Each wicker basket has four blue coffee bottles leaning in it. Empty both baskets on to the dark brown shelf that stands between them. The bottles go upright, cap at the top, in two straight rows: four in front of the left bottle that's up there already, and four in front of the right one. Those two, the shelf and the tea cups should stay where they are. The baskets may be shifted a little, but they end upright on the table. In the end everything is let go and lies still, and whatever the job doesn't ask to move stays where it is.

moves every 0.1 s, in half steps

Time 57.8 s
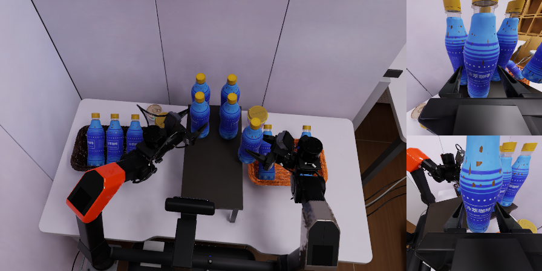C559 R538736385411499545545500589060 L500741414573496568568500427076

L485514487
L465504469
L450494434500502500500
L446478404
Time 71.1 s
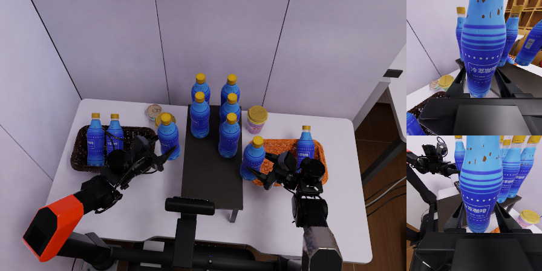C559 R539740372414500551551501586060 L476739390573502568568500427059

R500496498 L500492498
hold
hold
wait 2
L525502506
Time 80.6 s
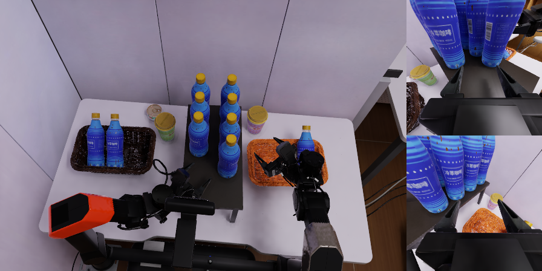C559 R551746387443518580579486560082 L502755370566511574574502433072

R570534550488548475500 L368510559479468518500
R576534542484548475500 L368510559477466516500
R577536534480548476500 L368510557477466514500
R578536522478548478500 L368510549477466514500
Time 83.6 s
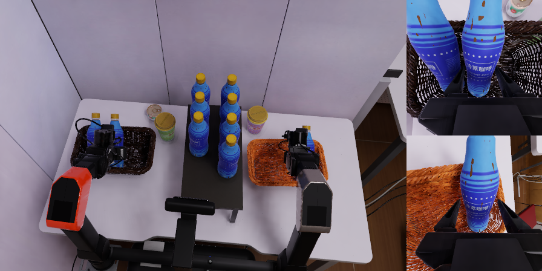C559 R600794401547574547588462472082 L418795412497576565600505498065

R502512504 L500508504
R500506500
hold
hold
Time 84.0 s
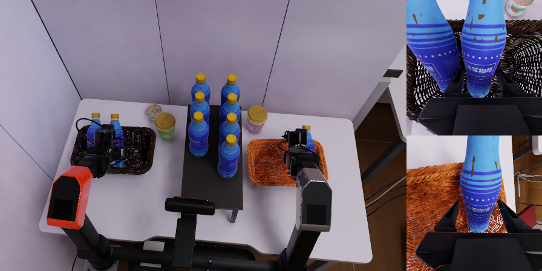C559 R600795401547575547588462472082 L418795413497576565600505498065

hold
hold
R500500500500500500464 L500500500500502500479
R500500500500500500464 L500500500500502500479
R500500500500500500477 L500500500500500500485
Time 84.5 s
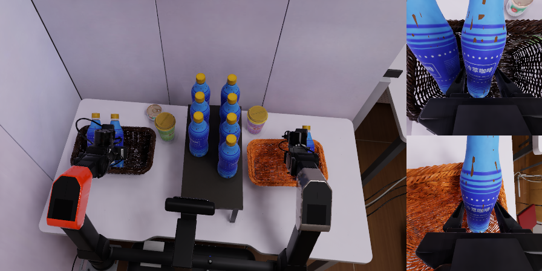C559 R600795402547575547588462472061 L418795413497576565600505498059

R500498500500498500486 L500498500500500500485
R500498500500498500486 L500498500500500500485
R500498500500500500486
R504484500504500500490 L500486502502500500490
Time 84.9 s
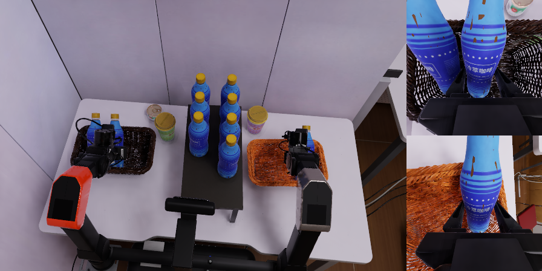C559 R600795402547575547588462472061 L418795413497576565600505498059

R510468501506500498490 L500476502506500500490
R518434499514498495490 L500454506510500501490
R526398502523498492490 L501432508516500501490
R521352506540490493490 L509396511528502498490
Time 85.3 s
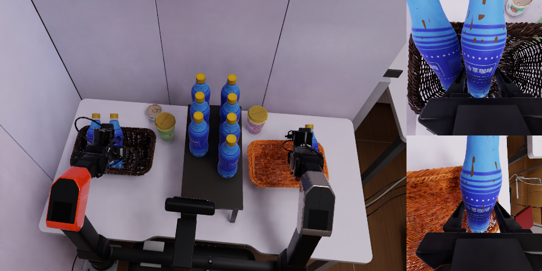C559 R603788400546573551589462475061 L417792412497576565600506498059

R509326507552478494490 L517368515538506497490
R480340500554466498490 L537356505544514496490
R459360491554460500490 L550358496546518494490
R434394477547456504490 L565370481544524492490
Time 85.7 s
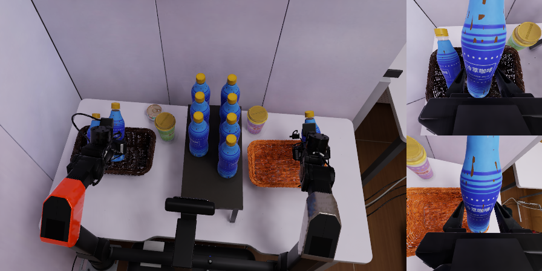C559 R599768401531558575594468487061 L423775412503564577599506491059

R421410470543452506490 L576376472543530490490
R412420461541450509490 L585388459541534487490
R410424453539452513490 L586398451539534485490
R407428440537450515490 L588410443537534485490
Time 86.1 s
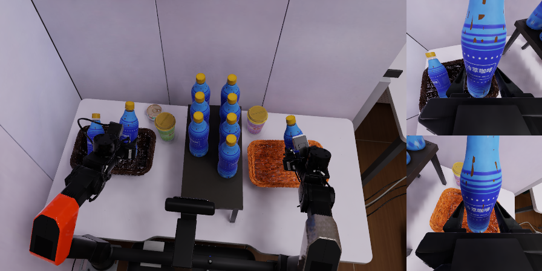C559 R578759393490542590596479520061 L440758404526544586595504469059

R404428432536450517490 L587412439537534483490
R403428420532450517490 L587416431535536481490
R404430412530448520490 L584420427532534479490
R407432399528448524490 L580426423530534477490
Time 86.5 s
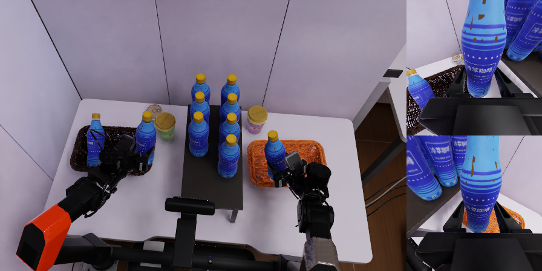C559 R558751378452525584585491552061 L458749391550528582585502448059

R415436391526450524490 L576430421528534478490
R422440388522452522490 L564438424526530478490
R430442387520452520490 L556444429522526476490
R448450400515460517490 L543452440518522478490
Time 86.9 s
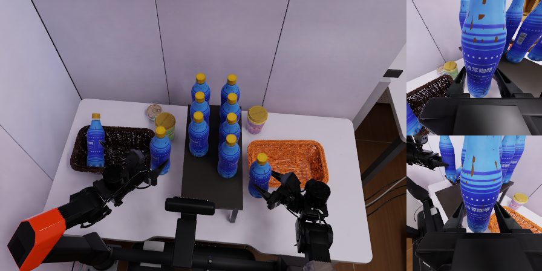C559 R543744358423509564564500577061 L471744378567513573574502433059

R461458413513468515490 L534456449516518481490
R472466434513476511490 L521458462513512483490
R480472448513482507490 L515460469511510483490
R490478471510492503490 L504460482509506485490
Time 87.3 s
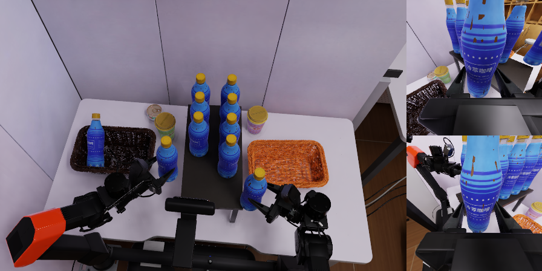C559 R538741347414501551551503586061 L476743372573507568568501427059

R495484486510496499490 L499462490507502487490
R498486494508498499490 L494462497507500489490
R500486494506500500490 L496464496507500489490
R500486496506500500490 L494464499507500489490
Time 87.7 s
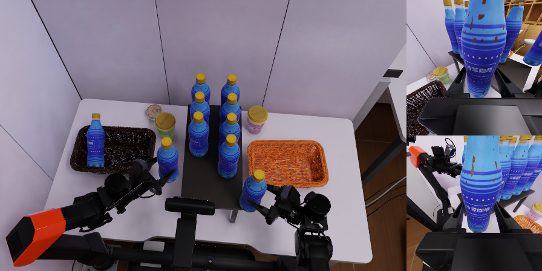C559 R538741346414501551551503586060 L476743371573506568568502427059

R500484496508500499490 L494464497507500489490
R500486496508500499490 L496470498505500492490
R500490496 L498480498503500494490
R500496498 L498492500
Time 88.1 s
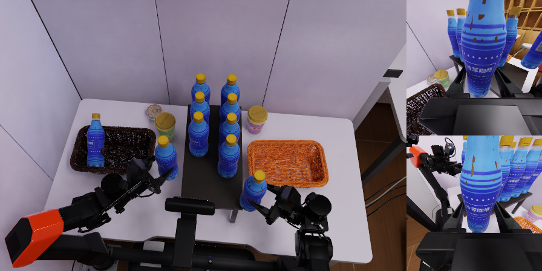C559 R538739345414500551551500586060 L475739371573502568568501426059

hold
hold
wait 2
L525502506
L551504512
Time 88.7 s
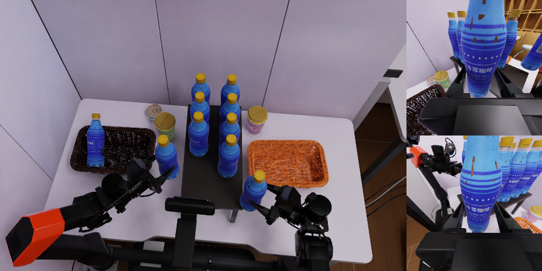C559 R538739345414499551551500586060 L477738372573500569569500427059

L588510519
L608518523
L600530524
L582542519
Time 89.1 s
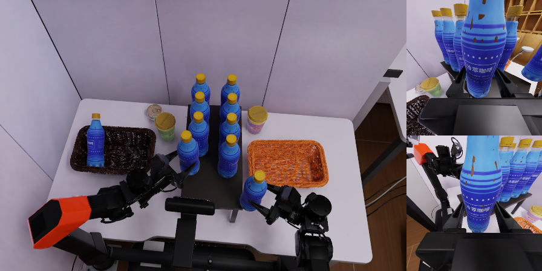C559 R538739345414499551551500586060 L494740376573499568568500427059

L547542514
L527536508
L508520503
L504510500
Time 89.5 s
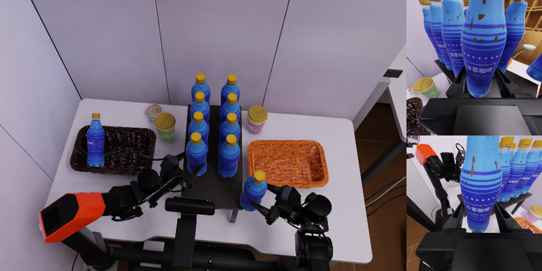C559 R538739345414499551551500586060 L498745377573501568568500427059

hold
hold
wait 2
L502502500500500500519
L500502500500500500519
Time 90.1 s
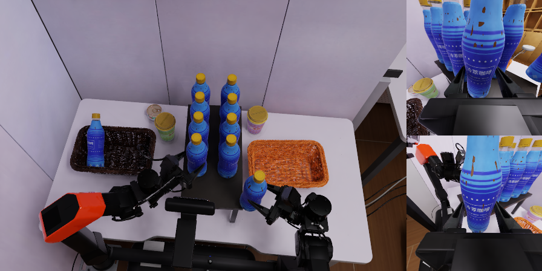C559 R538739345414499551551500586060 L498743377573498568568500427070

L500504500500500500513
L502526500497500508500
L504524502497500508500
L502518502497500506500
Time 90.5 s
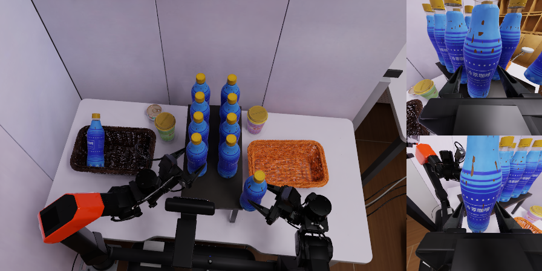C559 R538739345414499551551500586060 L498743377573498568568500427076

L485512483
L467508467500502500500
L440504435500506498500
L419498414502506498500
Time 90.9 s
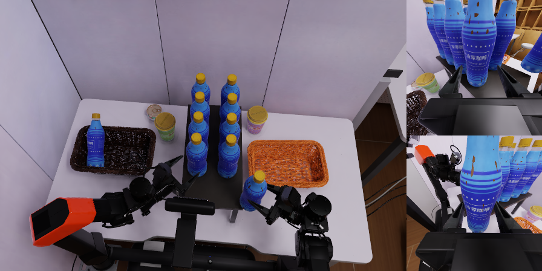C559 R538739345414499551551500586060 L493746371574501567567501426076

L476496404502528496500
L540500404502550496500
L596516428500556502500
L624526450500556504500
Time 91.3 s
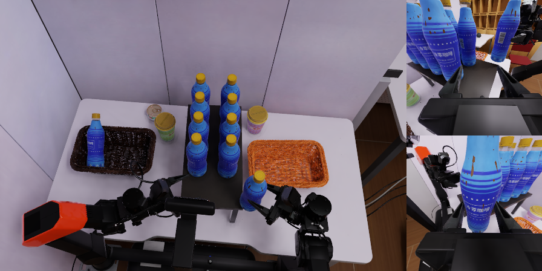C559 R538739345414499551551500586060 L500746351593498538538500407076

L640526464500550506500
L640528474499544508500
L631524485499532506500
L620520496499520506500
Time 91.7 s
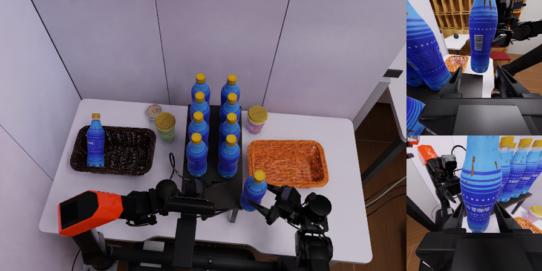C559 R538739345414499551551500586060 L525747345599499510510501401076

L600518500498512504500
L583512503
L560510501
L544506498
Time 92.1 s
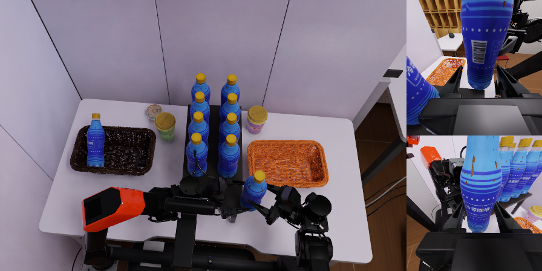C559 R538739345414499551551500586060 L539749346600500507507501400076

L524506500
L510502499
hold
hold
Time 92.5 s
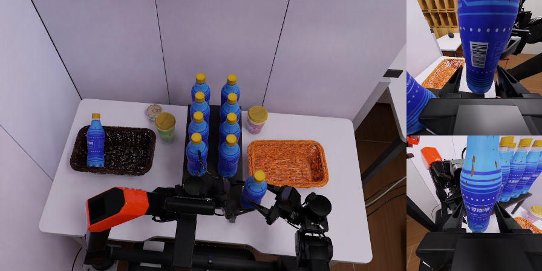C559 R538739345414499551551500586060 L541749346600500507507501400076

hold
L502500500500500502467
L504500500500500502467
L504500500500500500480
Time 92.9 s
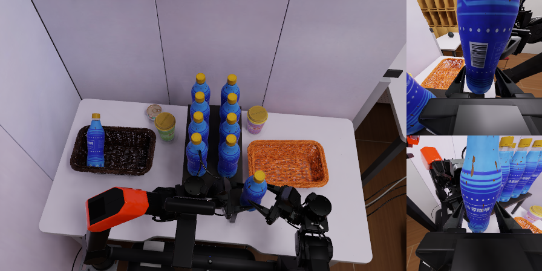C559 R538739345414499551551500586060 L541749345600501506506501400061

L502500500500500500484
L502500500500500500484
L502500500500500500484
R500500500500500500522
R500498500500500500522
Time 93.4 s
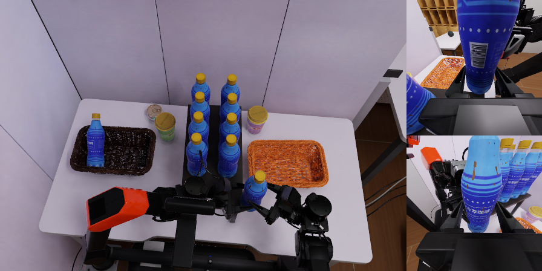C559 R538738345414499551551499586066 L541750345600502506506501400061

R500500500498500500516 L502496500
R500506502 L496472500501500494490
R500506502 L496472500501500494490
R500504502 L496474500501500492490
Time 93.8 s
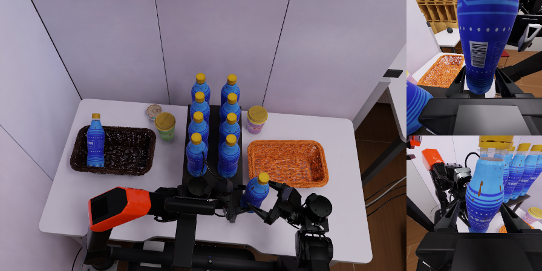C559 R538738345414498551551498586082 L542753346600505506506500400061

L479478512501490494490
L462486525502480496490
L443492535502464496490
L431490542500454496490
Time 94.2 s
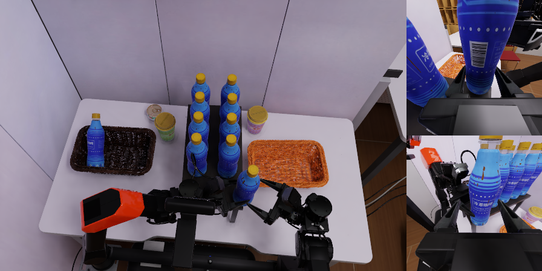C559 R538738345414499551551499586082 L534751352596503527527501404061

L438490531500452496490
L450488520502452496490
L468492507502460496490
L480500500500466498490
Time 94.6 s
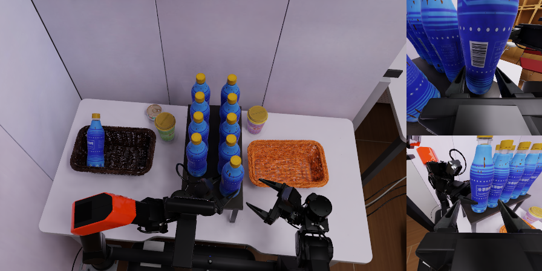C559 R538738345414499551551499586082 L524749358582500558558501418061

L490506497500474500490
L496514496500480500490
L502520498500490500490
L506524500500496502490
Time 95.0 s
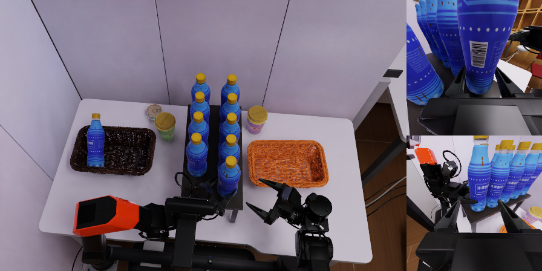C559 R538738345414499551551499586082 L523750358574498568568500426061

L506522501
L504514500
L502508500
L502506498
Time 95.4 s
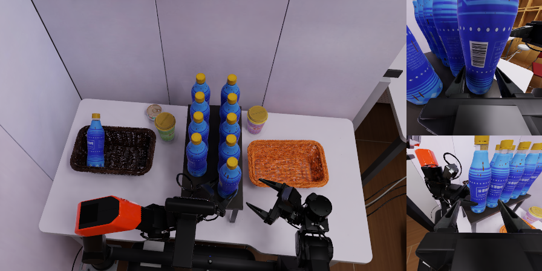C559 R538738345414499551551499586082 L523752358573499568568501427061

L502506498
L502506500
L502506500
L502506500
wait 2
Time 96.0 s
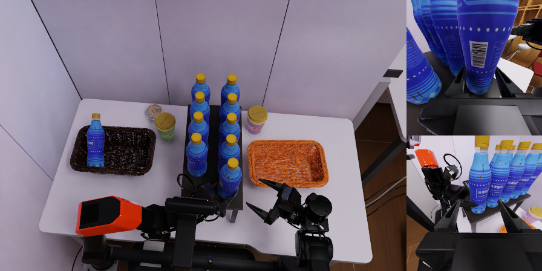C559 R538738345414499551551499586082 L524752358574500568568501426061

hold
hold
L500498500500500500514
L500498500500500500514
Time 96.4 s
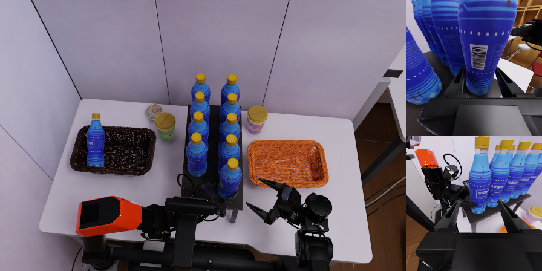C559 R538738345414499551551499586082 L523750358573498568568500427068

L500500500500500500510
L502522500499500508500
R500498500 L504524500499500508500
L504518500499500506500
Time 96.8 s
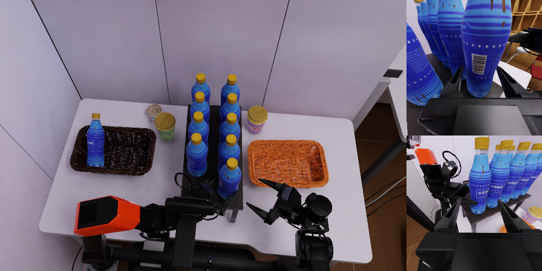C559 R538738345414499551551499586082 L523749358573497568568499427073

R507502513498510500500 L483508485500506504500
R516506527498518498500 L462500473502512500500
R532506544498534498500 L421492468502514498500
R545508556498546498500 L389484473500512500500
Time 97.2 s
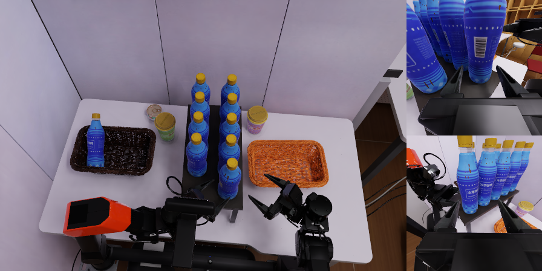C559 R542738352424500565565500576082 L514753353578500562562502422073

R555506558498550498500 L373492515493496507500
R563506557498554496500 L368500555489480513500
R566506547498552498500 L368510579487468517500
R561504537498546498500 L373512585485464515500
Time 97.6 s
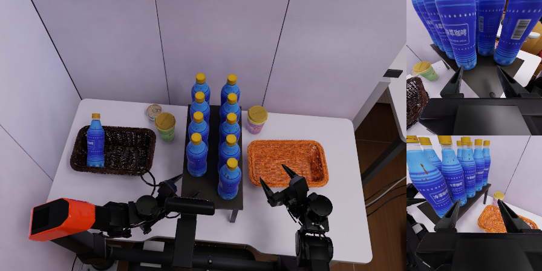C559 R555739363453502588588499547082 L491756362569514571571504430073

R554504528498538498500 L372514581483464515500
R546504520498532500500 L370516579481462516500
R537502513500524500500 L368512573481462514500
R527500508500516500500 L367514567479462514500
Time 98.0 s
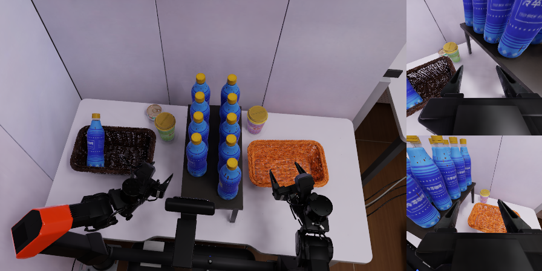C559 R563740366471503596596499529082 L467762376547534581585507448073

R516500505500510500500 L365516561477462512500
R506502501 L362516558477460512500
L362516552477460510500
L365516547477460510500
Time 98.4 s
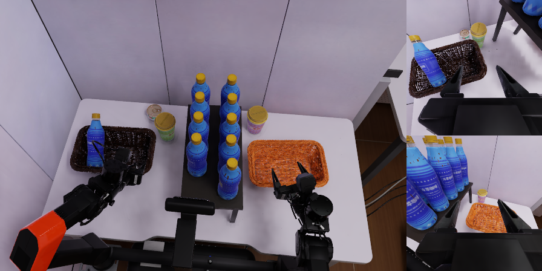C559 R565740367474503597597499526082 L441767387524552582595507468073

L365516541475460508500
L366518535474460506500
L370524533472462506500
L374528531470464504500
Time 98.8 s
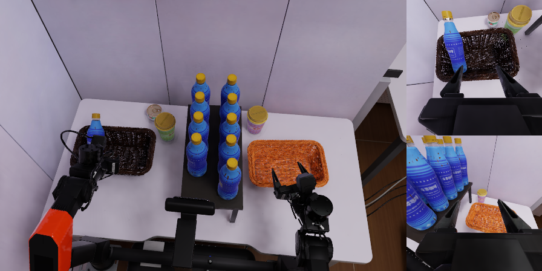C559 R565740367474504597597499526082 L417771393503566575599508490073

L394530529474472502500
L414534527478480500500
L444534523486490499500
L463530519492496499500
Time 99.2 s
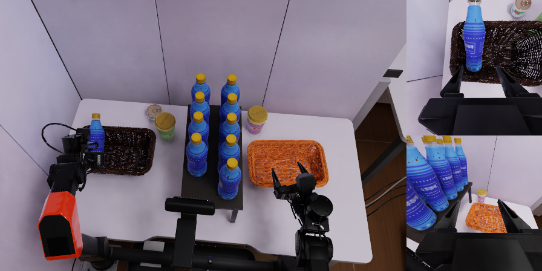C559 R565740367475504597597499525082 L403776397495575566600508498073

L483518511
L490508503
L496502500
hold
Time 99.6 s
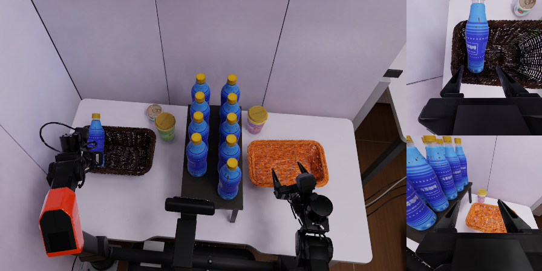C559 R565740367475504597597499525082 L401778398495576565600508499073

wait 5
L495520514500502500500
L492538529
L490564543496502500500
L490576553
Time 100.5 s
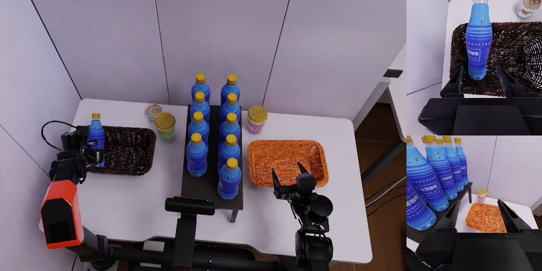C559 R565740367475504597597499525082 L400784405496574567600508497073

L492570547
L495562537494500500500
L498544526
L500534522
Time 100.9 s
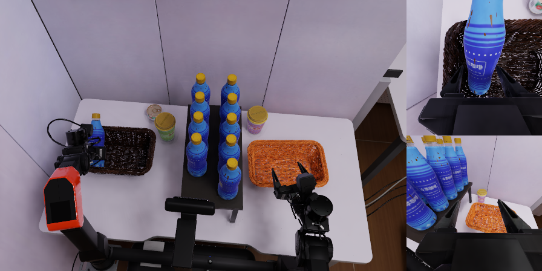C559 R565740367475504597597499525082 L398794412496576565600508497073

L501520512
L500510504
hold
hold
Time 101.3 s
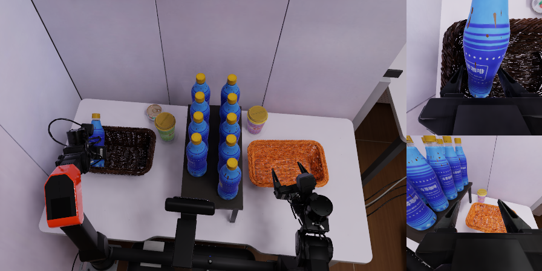C559 R565740367475504597597499525082 L398796413496576565600508497073

hold
L502500500500500500470
L502500500500500500470
L500498500500500500483
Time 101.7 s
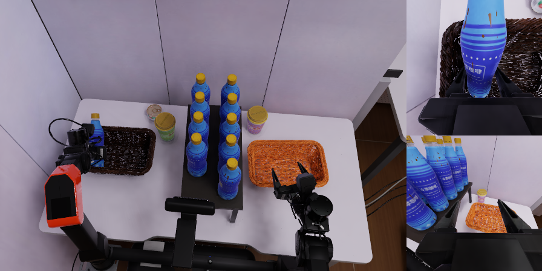C559 R565740367475504597597499525082 L399796413496576565600508497060

L500498498500500500485
L500482502504500500485
L500466504508500499485
L504434506516500499490
L507398511526500500490
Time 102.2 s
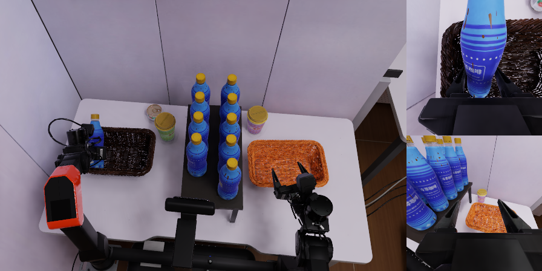C559 R565740367475504597597499525082 L399793412496576564600507498059

L527354514540510499490
L549334508548518498490
L579344487550528496490
L596358472550534494490
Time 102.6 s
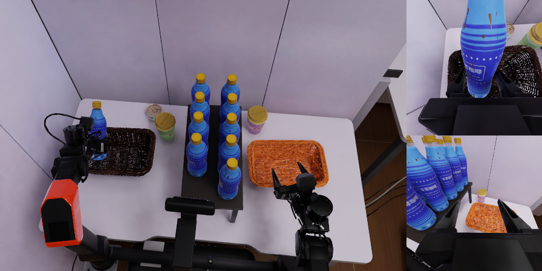C559 R565740367475504597597499525082 L409771412507560580599506486059

L611380455543540490490
L616394446541542489490
L619404436539544487490
L619408430537544485490
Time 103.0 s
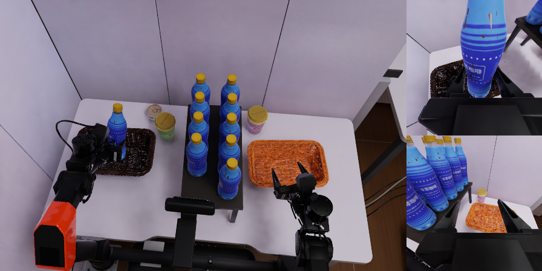C559 R565740367475504597597499525082 L431757402534543584592503461059

L616414420535542483490
L613416416533542481490
L611422407530544477490
L608426403530544475490
